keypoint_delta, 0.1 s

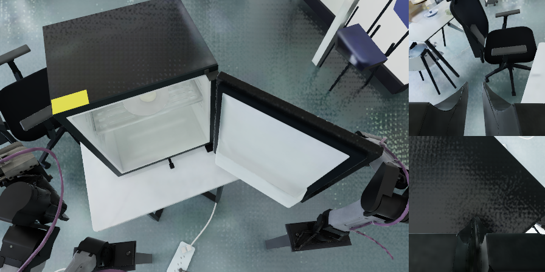R 363 822 256, -83 55 -6, 53 76 -36, 0. L -473 557 210, -74 -1 67, 65 26 71, 17. Camera 965, 0 88 47, 100 0 0

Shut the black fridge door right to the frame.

R465487469501500495501501497 L500500500503501503497499497
